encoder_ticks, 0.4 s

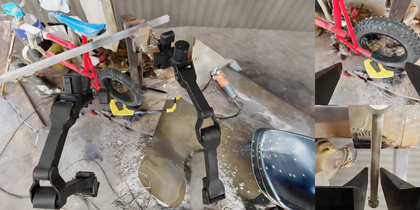R joints 21 128 130 -3 -12 -90, 605 1 439, 83 55 -4, 4 2 100, 16. L joints 0 69 75 -43 0 -1, 356 276 359, 79 0 -61, 1 -100 1, 86. Camera -115 -19 1003, 54 1 -84, 6 -100 2
2292,3509,3524,2009,1907,1025,16,2050,2838,2902,1557,2050,2040,86

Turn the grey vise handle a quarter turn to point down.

2297,3485,3403,2100,1903,1300,15,2050,2838,2902,1557,2050,2040,86
